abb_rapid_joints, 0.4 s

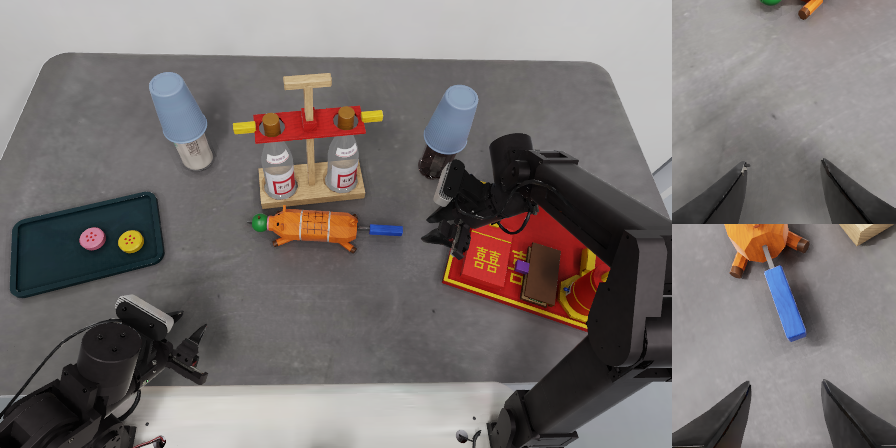R joints 0 101 67 -47 -35 -63, 338 -205 76, 8 56 -82, 92 -37 -16, 42. L joints -35 16 8 -33 -6 -3, 169 200 63, 65 -35 -68, -48 -88 0, 43. Camera -2 -12 747, 46 -3 -89, -1 -100 3
T_ROB_R: MoveAbsJ [0.1,100.7,66.9,-47.3,-34.9,-63.0], vmax, fine, tool0;
T_ROB_R: g_MoveTo 41.6;
T_ROB_L: MoveAbsJ [-35.3,16.1,8.4,-33.1,-5.9,-3.3], vmax, fine, tool0;
T_ROB_L: g_MoveTo 43.2;

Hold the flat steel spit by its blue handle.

T_ROB_R: MoveAbsJ [4.4,108.8,67.6,-37.7,-44.8,-78.4], vmax, fine, tool0;
T_ROB_R: g_MoveTo 41.9;
T_ROB_L: g_MoveTo 44.4;
